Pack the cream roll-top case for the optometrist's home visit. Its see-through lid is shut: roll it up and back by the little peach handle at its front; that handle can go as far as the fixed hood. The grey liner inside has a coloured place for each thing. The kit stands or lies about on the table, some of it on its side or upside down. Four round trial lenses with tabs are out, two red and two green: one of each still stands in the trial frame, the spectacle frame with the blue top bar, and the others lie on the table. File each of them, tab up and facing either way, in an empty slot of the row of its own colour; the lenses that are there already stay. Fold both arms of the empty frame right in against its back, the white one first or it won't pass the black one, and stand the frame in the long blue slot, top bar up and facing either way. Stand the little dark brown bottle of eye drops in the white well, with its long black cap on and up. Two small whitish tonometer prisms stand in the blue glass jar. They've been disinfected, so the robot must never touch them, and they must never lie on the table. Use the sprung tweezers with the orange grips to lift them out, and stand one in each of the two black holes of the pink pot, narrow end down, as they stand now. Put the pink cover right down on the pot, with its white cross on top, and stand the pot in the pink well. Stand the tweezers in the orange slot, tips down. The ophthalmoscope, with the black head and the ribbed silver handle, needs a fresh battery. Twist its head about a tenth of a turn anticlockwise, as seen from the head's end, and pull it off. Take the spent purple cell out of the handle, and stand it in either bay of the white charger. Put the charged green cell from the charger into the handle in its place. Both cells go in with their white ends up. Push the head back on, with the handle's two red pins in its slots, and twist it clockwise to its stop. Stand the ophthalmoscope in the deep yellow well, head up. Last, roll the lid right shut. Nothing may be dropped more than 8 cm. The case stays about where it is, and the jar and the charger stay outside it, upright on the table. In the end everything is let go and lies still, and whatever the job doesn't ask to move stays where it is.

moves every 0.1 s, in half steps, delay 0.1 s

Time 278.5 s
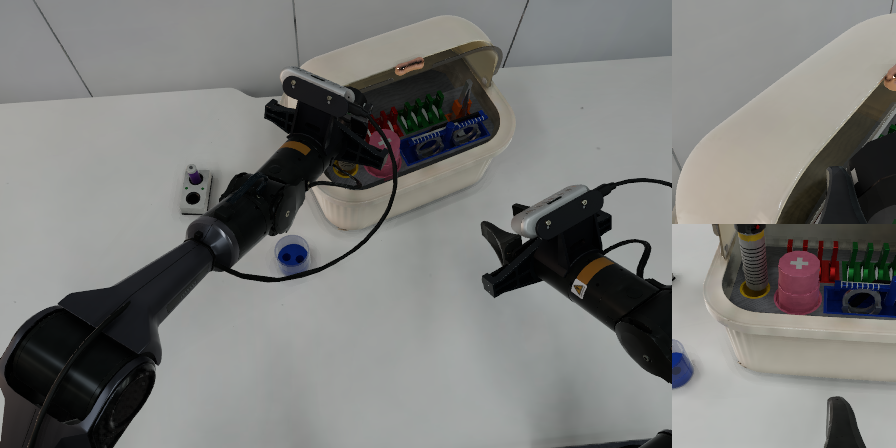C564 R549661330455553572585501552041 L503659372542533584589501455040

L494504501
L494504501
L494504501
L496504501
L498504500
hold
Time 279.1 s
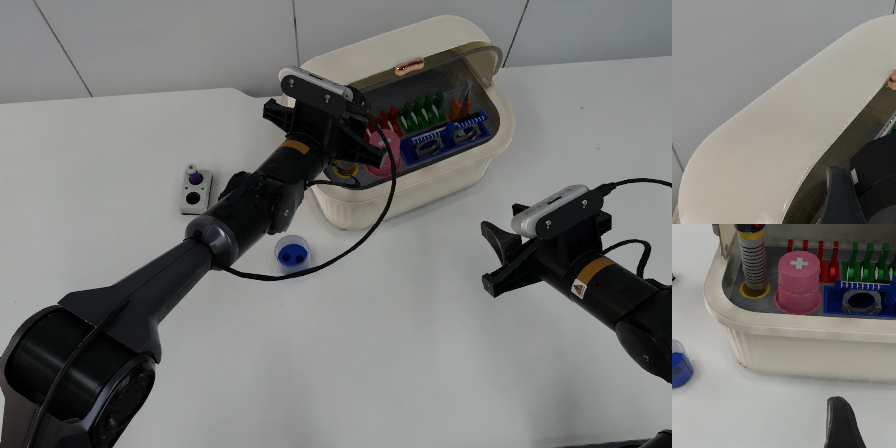C564 R549661330455553572585501552041 L502659372542533585590501455040

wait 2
L500506500
L500510502
L502512502
L502512502498500502490
L500506502
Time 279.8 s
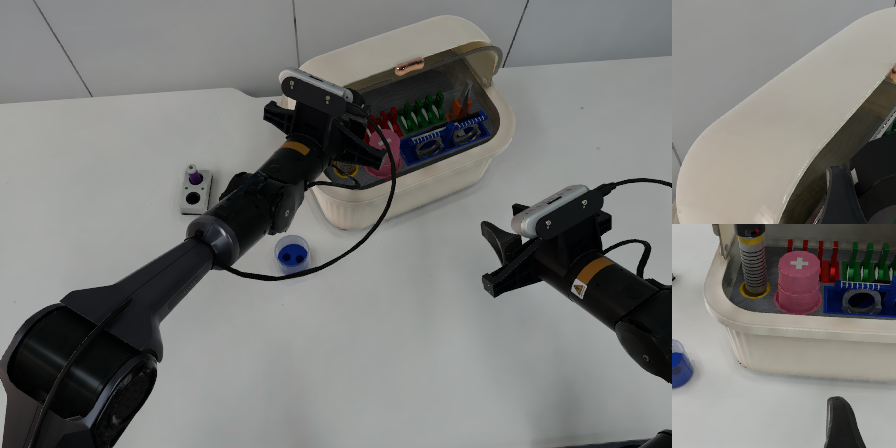C564 R549661330455553572585501552041 L502661373542534584590500456040

hold
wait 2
L500512500
L500524498502500500490
L500534498
L501546496502500500490
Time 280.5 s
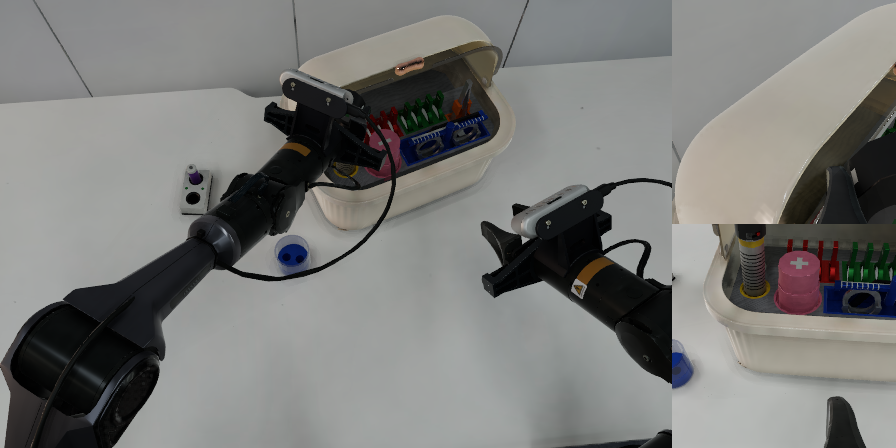C564 R549661330455553572585501552041 L502662373542534584590500456040

L501558496
L501568494500500502490
L499580494
L499592492495502505490
L499604490493502507490
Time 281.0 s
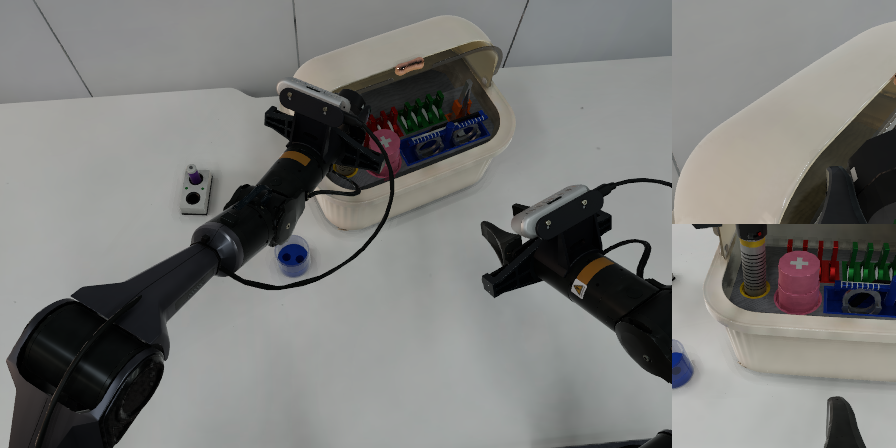C564 R549661330455553572585501552041 L503662373542525587590500457040

L497616490489502508490
L496626487484502512490
L496638485480502513490
L494638485476502515490
L494636483472502514490
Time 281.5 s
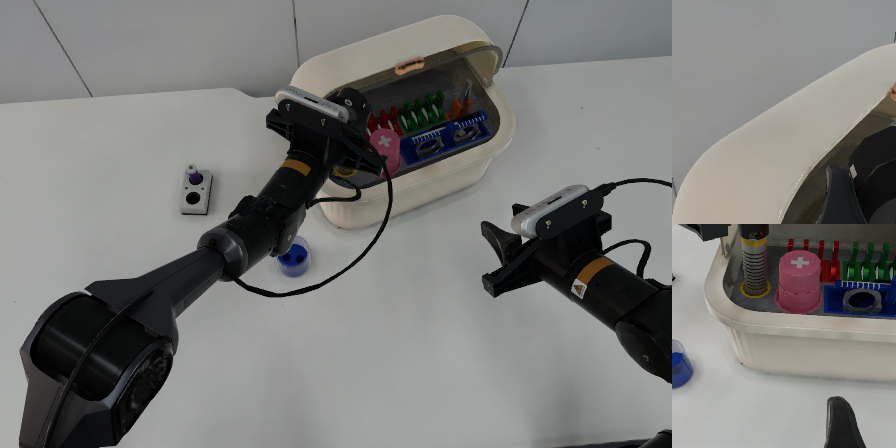C564 R549661330455553572585501552041 L503662374543515589590501456040

L495638481469500516490
L493636481469500518490
L495638481467502518490
L495638481467502518490
L495638481467502518490
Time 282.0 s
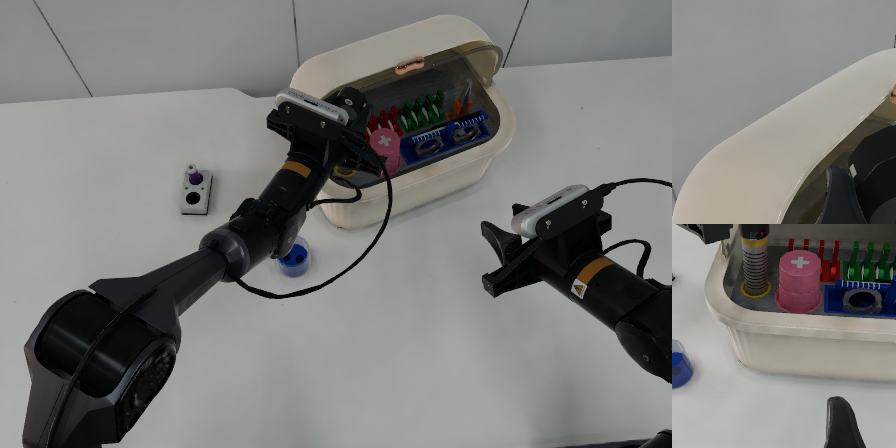C564 R549661330455553572585501552041 L503662374543513589590501456040

L493636481467500518490
L493638479467502518490
L493638479467502518490
L493638479467502518490
L493638479467502518490
L493638479465502517490
L493638479465500517490
L491638479467500518490
L493636479467502518490
L493636479467502518490
L493638479465502517490
L494604483474500514490
L495570489482500510490
L497542493491500507490
L500514500497500504490
L500512498498502502490
L498512498498504502490
L497508493500506500490
L495504491504508499490
L494500487507510497490
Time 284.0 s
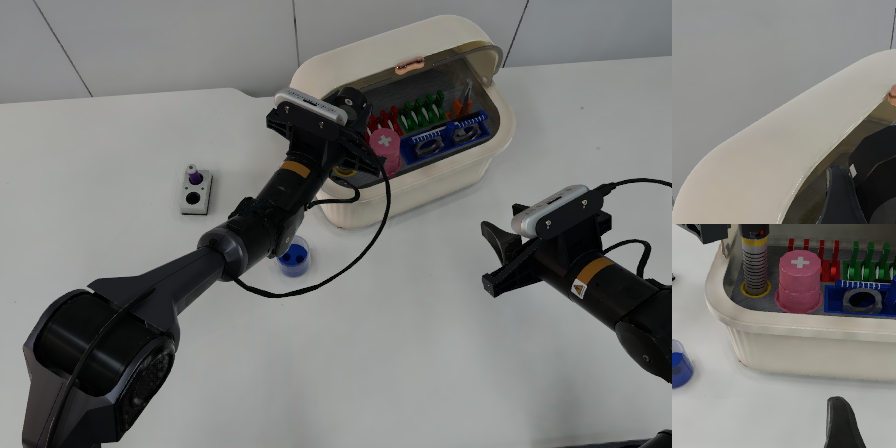C564 R549661330455553572585501552041 L503661374545512589589501455040

L492496485509512495490
L492492485509512495490
L492486485509512493490
L495486489509508495490
L497486492507506497490
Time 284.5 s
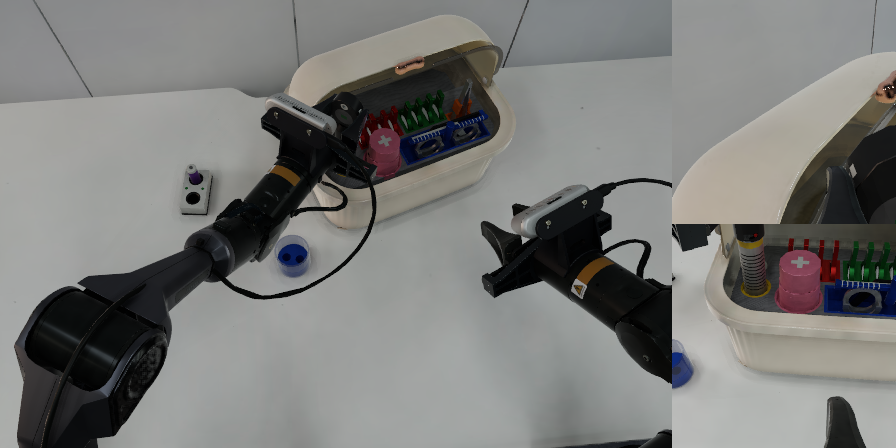C564 R549661330455553572585501552041 L502662373551508585586501448040

L499486492505502497490
L499488494
L497490495
L499490494
L499490496
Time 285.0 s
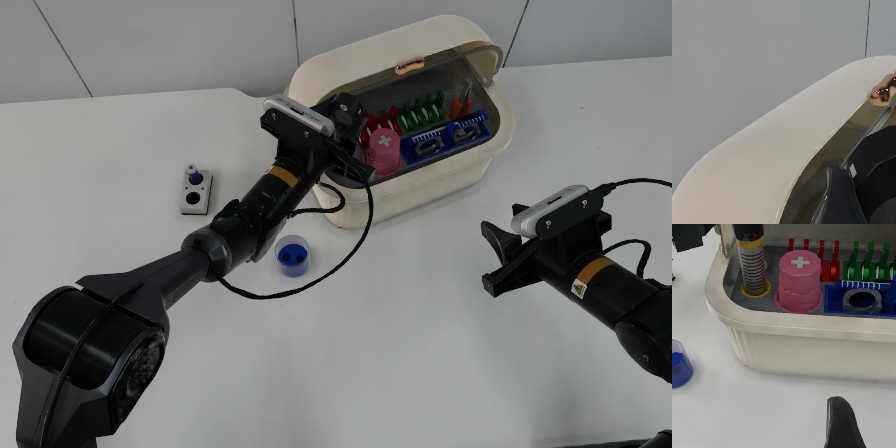C564 R549661330455553572585501552041 L502661372553507585585501447040

L498492498
L498496498
hold
hold
hold
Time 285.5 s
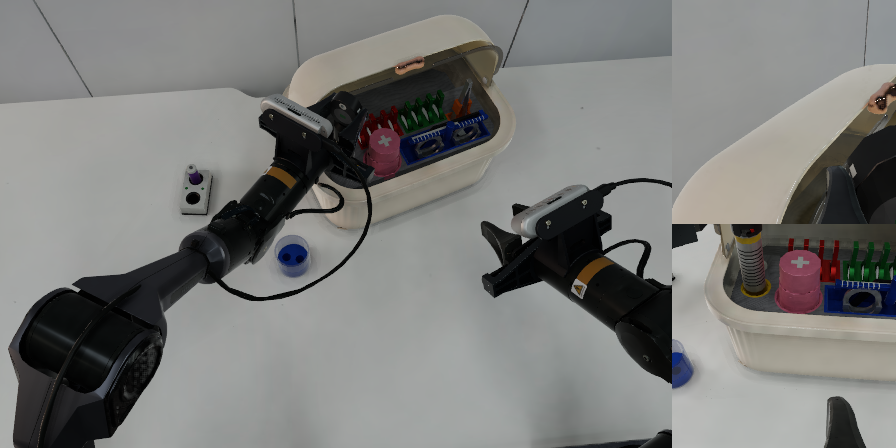C564 R549661330455553572585501552041 L502660372553505585585501447040

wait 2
L502502502
L499502504
L501506504
L501508504
L501510504
L501514506498500502490
L501516506
L501518506
L501518506
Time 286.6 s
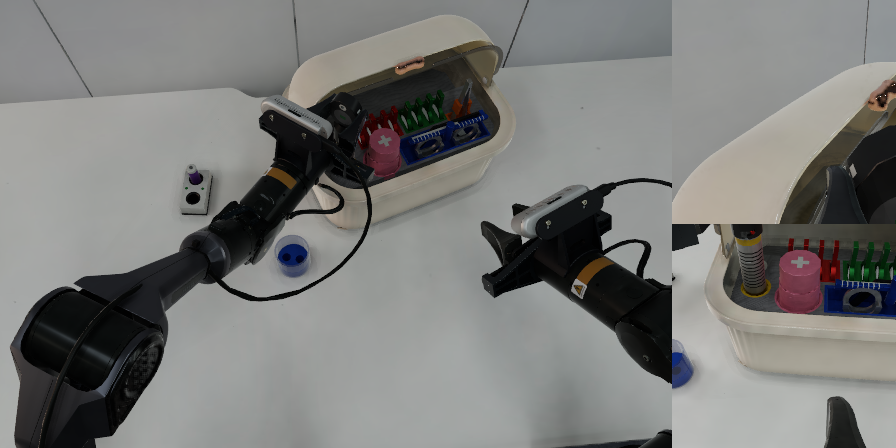C564 R549661330455553572585501552041 L502661372553505585585501447040

L503518507
L501514506
L501508506
L501506506
L501504506
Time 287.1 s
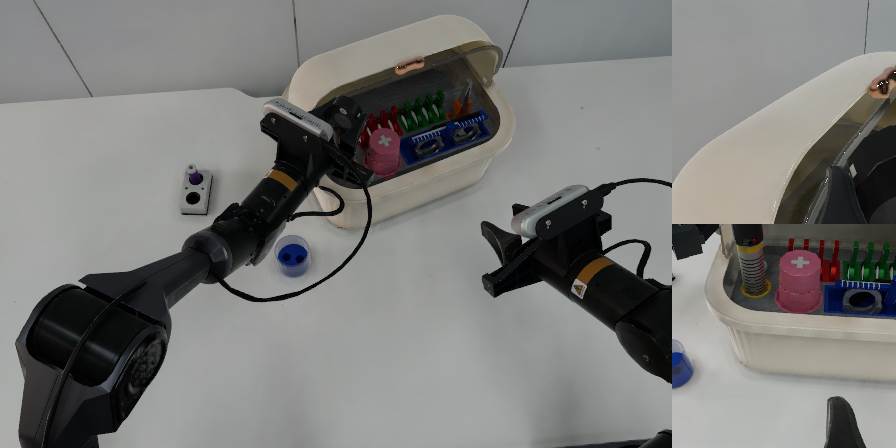C564 R549661330455553572585501552041 L502663372553506585585501447040

L501504506
L501502504
hold
L500506500
L500510500502502500490
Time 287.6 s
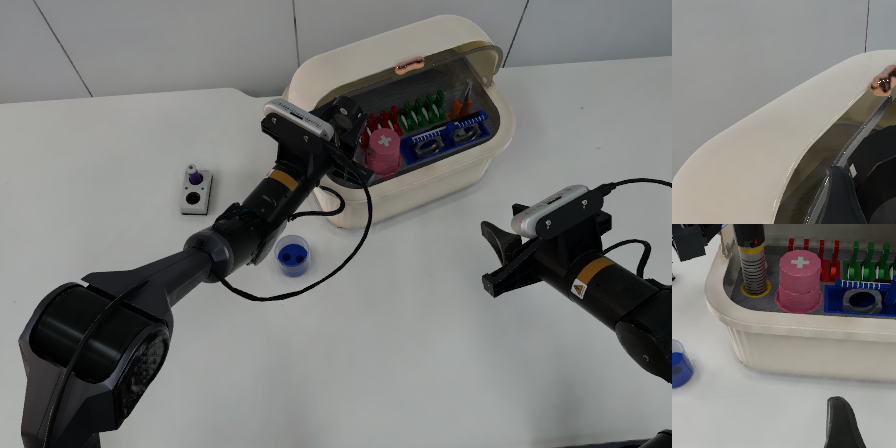C564 R549661330455553572585501552041 L502663372553506585585501447040

L498512498
L498518498
L499522496502502502490
L499526496504502503490
L499532496
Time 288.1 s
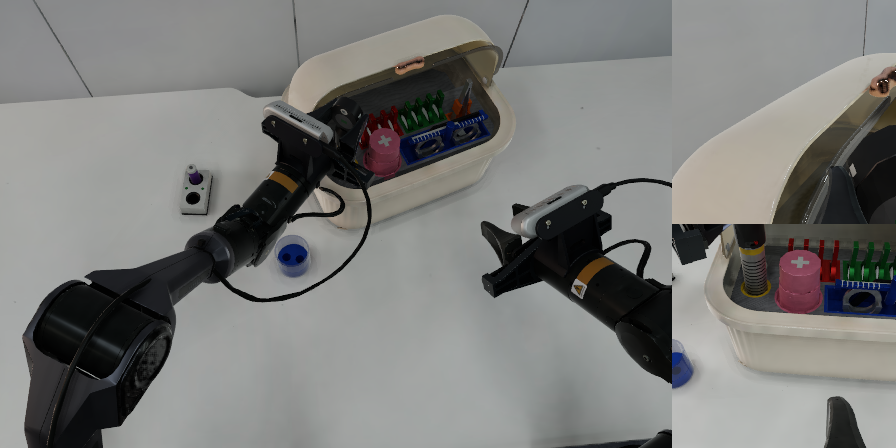C564 R549661330455553572585501552041 L503664372553504584584501447040

L499534496
L496532497
L496528497
L496526497
L497528495
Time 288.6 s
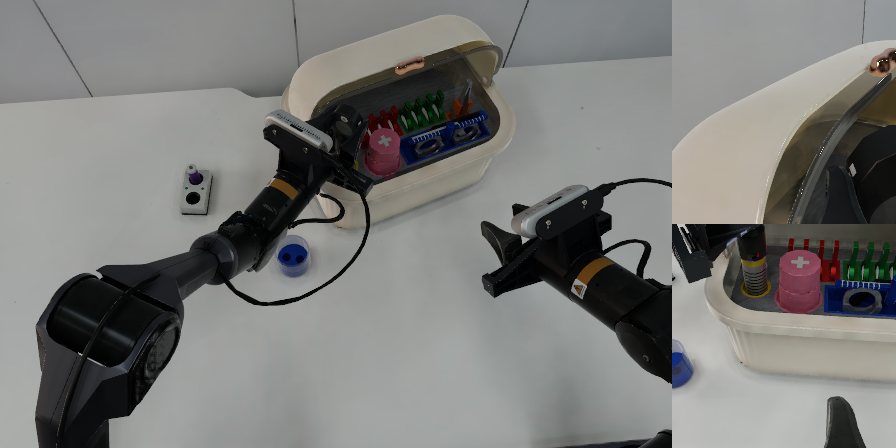C564 R549661330455553572585501552041 L503668372554503584584501446040

L497532495
L496532497
L496530497
L496528497
L497528495
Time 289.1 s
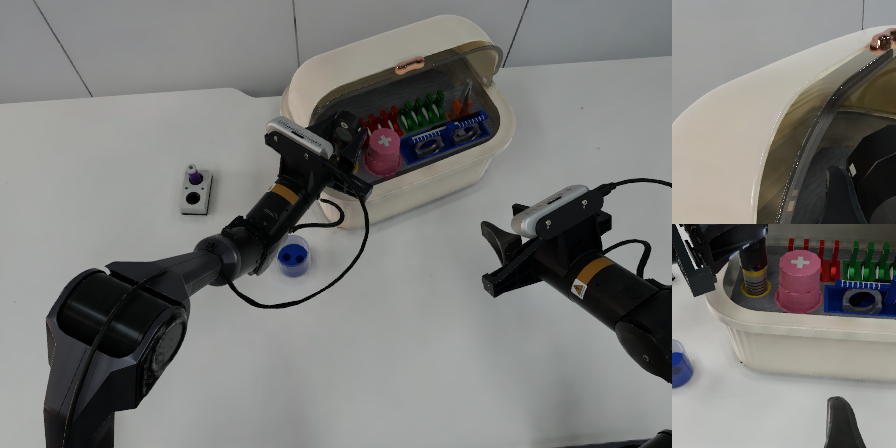C564 R549661330455553572585501552041 L503671372554503584584502446040

L497526495
L494526497
L494530497
L494532497
L496534497
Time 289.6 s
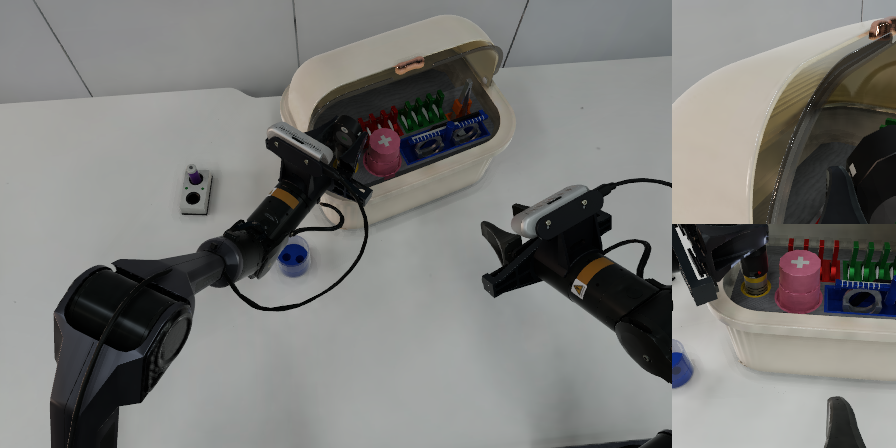C564 R549661330455553572585501552041 L503674372554502584584502445040

L496530497
L496526497
L496524497
L494522497
L496516497
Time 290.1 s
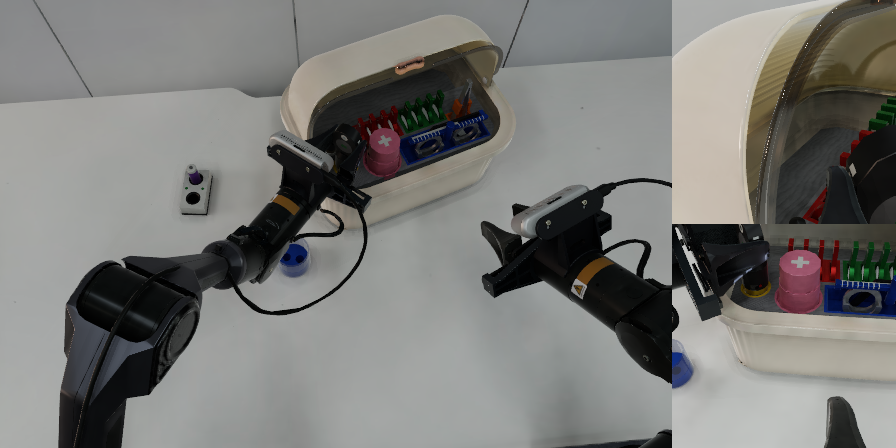C564 R549661330455553572585501552041 L503679372555503584584502445040

L496510497
L494508497
L496508497
L496508497
L496506497
L496506497
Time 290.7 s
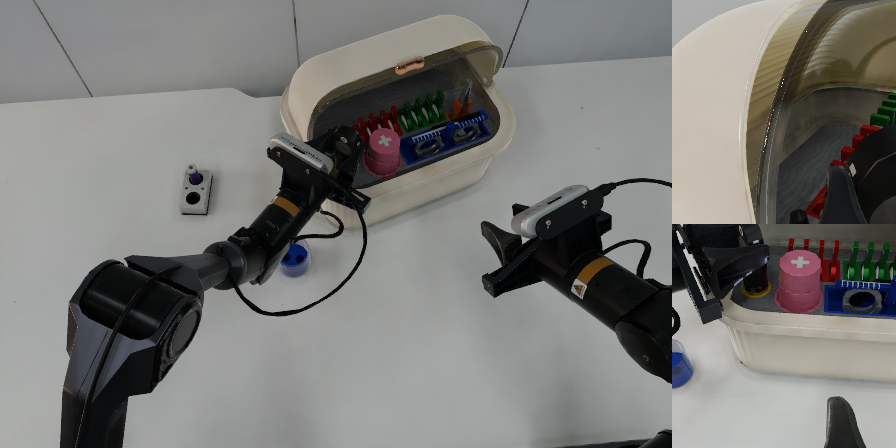C564 R549661330455553572585501552041 L503680372554503584584502446040

L498506498
L498504500
L498504500
hold
L498504500
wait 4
L498502500498500500514
L498502500498500500513
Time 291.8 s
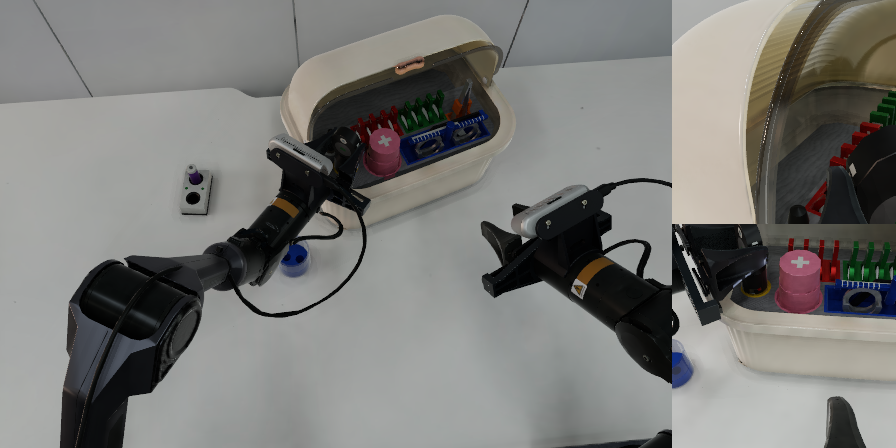C564 R549661330455553572585501552041 L502680372554504584584503446042

L500502500498500500508
L504500499
L507500497
L505500497
R490482529498502500500 L490502474
R480462556494504497500 L473502450
R467444590490506497493 L460496426498500502500
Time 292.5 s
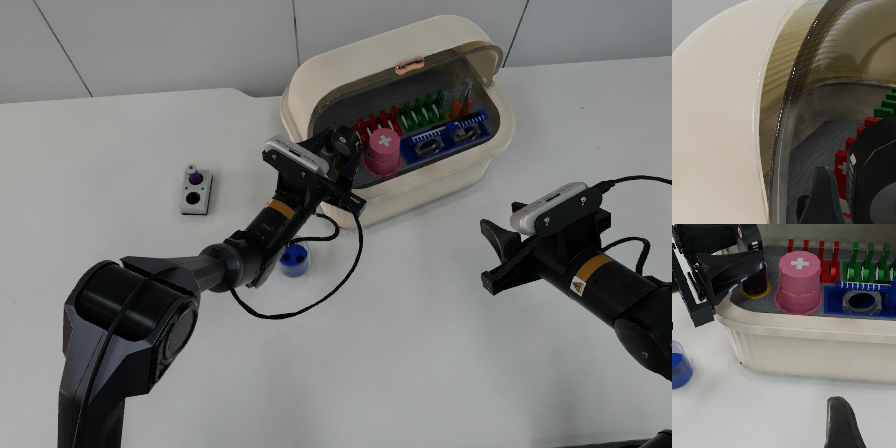C564 R548660332456554572585500552041 L500681370554505584584502446052

R456438609489506494493 L454488415495498503500
R453446621487508494492 L454468397493498507500
R452454623487508494495 L456452383489498508500
R452466626485510494493 L459438375489498508500
R450476626483510494495 L466436372491498509500
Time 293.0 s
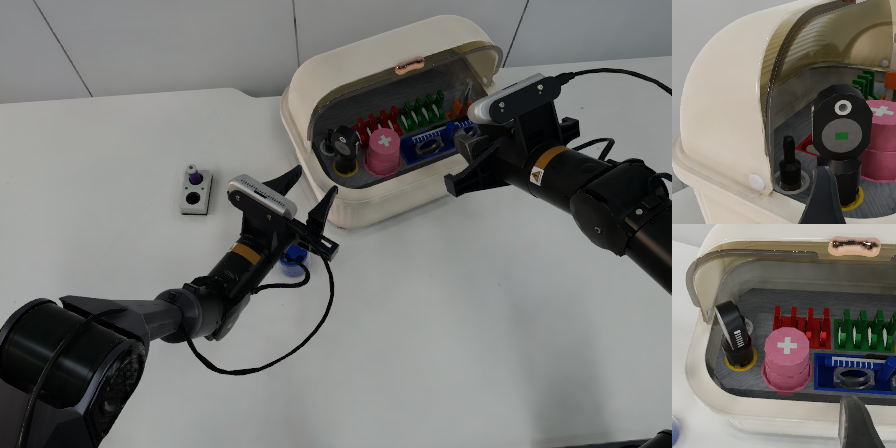C564 R538648355461561569587500549029 L490674349552511585585502447052

R452492626481510493492 L472442371491502509505
R452506623481510493494 L474446369493504507505
R460520608483508494494 L469470364489504507505
R467528592484508496500 L465494362485506506500
R476528569486506496500 L463526376483506508500
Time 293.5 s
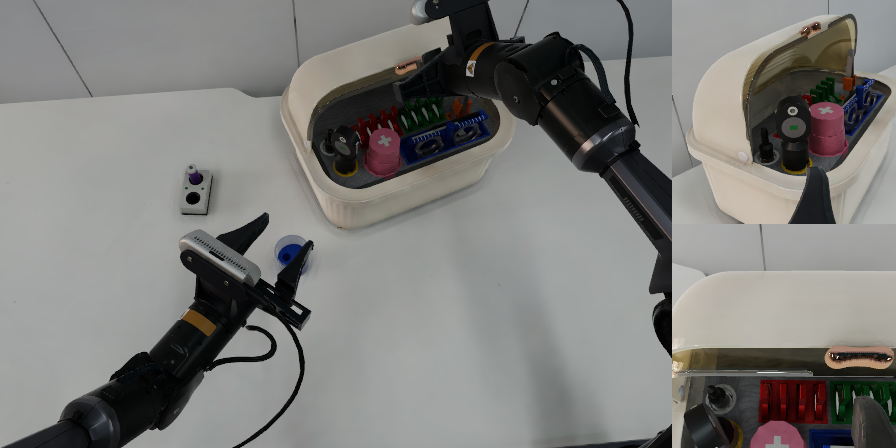C564 R526648381468570564590500544018 L483659321553515584584503447058

R482526554488506498500 L465546392480506509500
R494516531492504499500 L471550417483506508500
R500506516 L477544436487504506500
R503498507 L489528464491504505500
R503496505 L498518484493502503500
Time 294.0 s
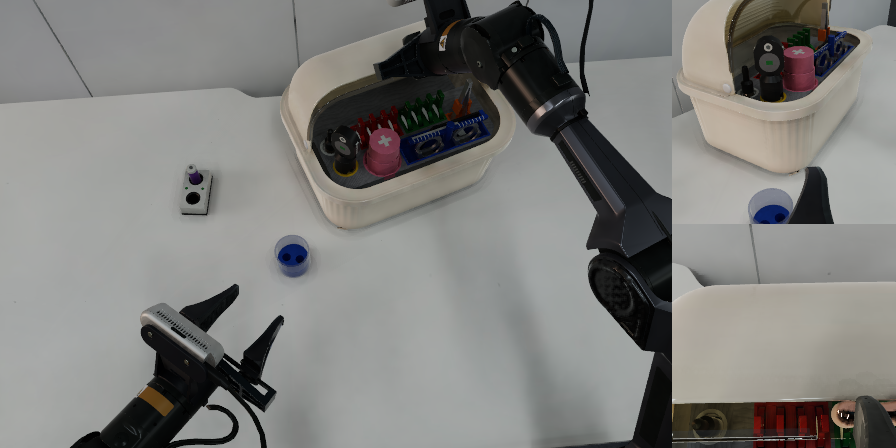C564 R523653389472575560591500542017 L476665302554524581583501444058

R503496505 L503510494
R503496505 L503508496
R503498505 L503508496
L503508496
L503506496
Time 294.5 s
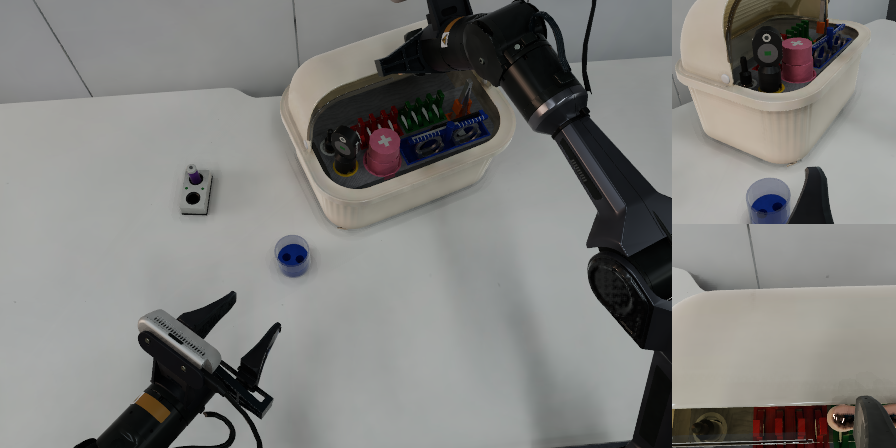C564 R523652390472575560591501542017 L475665301554525580583501444058

L502504498
hold
hold
hold
R495512507
R492520513
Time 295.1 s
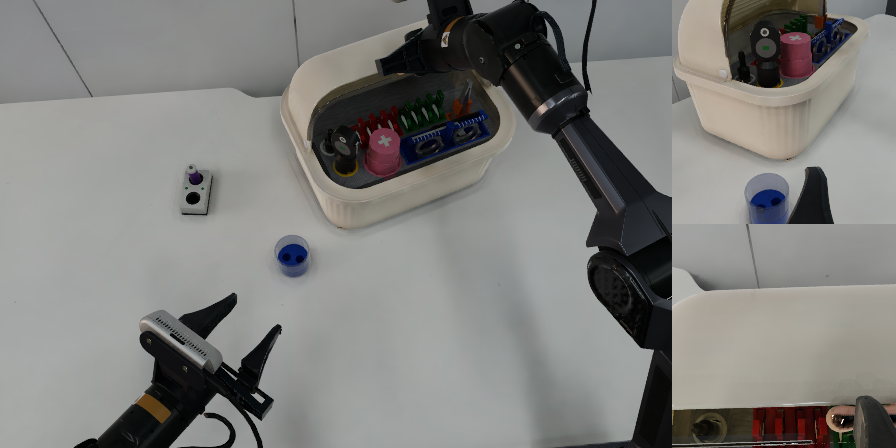C564 R523653390472575560591501542017 L475666300554527580583501444058

R492522515
R492518515
R492512517504498503500
R492508517506498503500
R492508515506498503500
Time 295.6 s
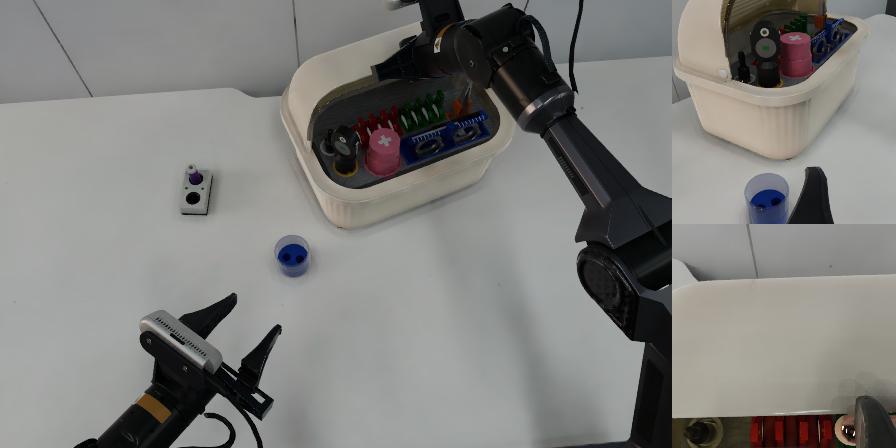C564 R522658391472576559591501542017 L475666300554527580583501444058

R494510511
R497514510
R497518506
R497516504
R498514502
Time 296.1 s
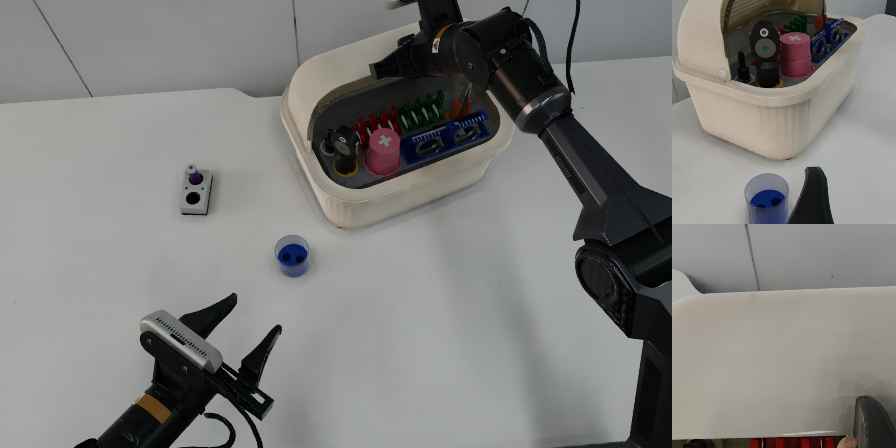C564 R522659393471574561591502542017 L475666300554527580583501444058

R500514498
R500514498
R500514498
R500514498
R502512498
